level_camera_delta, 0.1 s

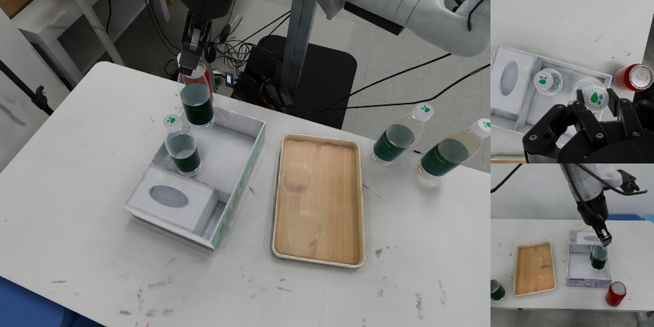R -100 336 374, -37 93 2, 6 0 100, 32. Camera 595, 0 89 46, 100 0 0

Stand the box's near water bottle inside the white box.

R493550501500500500488
